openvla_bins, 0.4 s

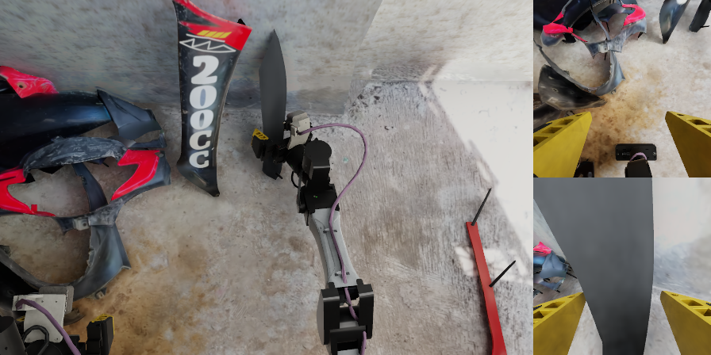R 19 -124 973, -53 -73 44, 84 -35 42, 93. L -328 242 662, -3 -23 97, 100 2 4, 94. Camera 1026, 5 -24 -97

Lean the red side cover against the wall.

136 128 118 131 127 130 255 128 128 128 128 128 128 255
